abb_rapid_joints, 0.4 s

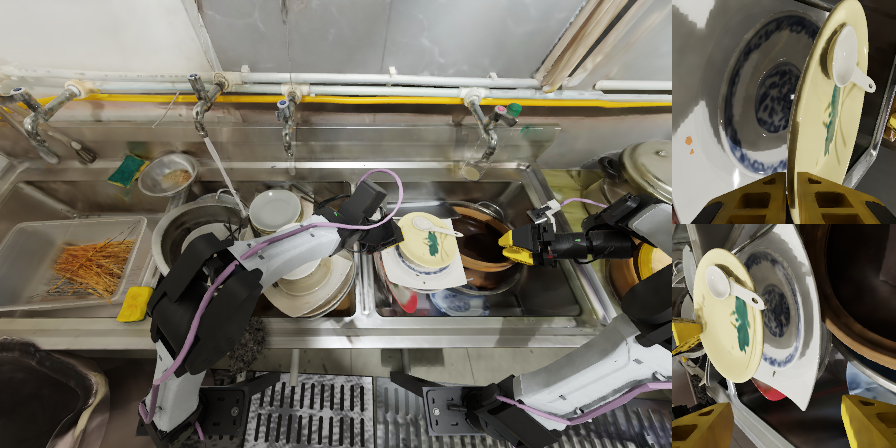R joints -41 126 94 -85 -46 -39, 328 -412 77, 22 75 -62, -11 -61 -78, 56. L joints -43 130 93 -11 30 -63, 357 -156 54, 9 -76 -65, 11 -64 76, 5. Camera 106 0 618, 47 0 -88, 0 -100 0
T_ROB_R: MoveAbsJ [-40.5,126.2,93.7,-84.5,-46.1,-39.4], vmax, fine, tool0;
T_ROB_R: g_MoveTo 56.4;
T_ROB_L: MoveAbsJ [-43.4,129.7,92.5,-10.8,29.7,-63.2], vmax, fine, tool0;
T_ROB_L: g_MoveTo 5.1;

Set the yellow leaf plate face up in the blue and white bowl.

T_ROB_R: g_MoveTo 56.7;
T_ROB_L: MoveAbsJ [-44.6,132.6,94.2,-8.1,27.9,-64.6], vmax, fine, tool0;
T_ROB_L: g_MoveTo 0.0;
